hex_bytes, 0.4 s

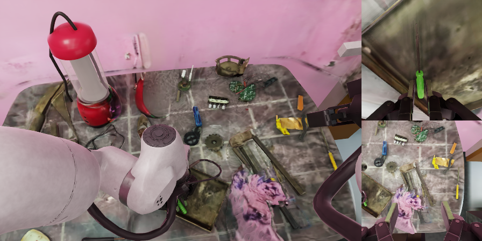R 298 482 290, -8 90 43, 98 0 20, 74. L -2 832 201, 12 98 -17, 83 0 56, 22. Camera 850, 0 86 51, 100 0 0

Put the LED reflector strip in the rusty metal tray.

92475EA8A8C073961D30B7A27D759080C818843C39
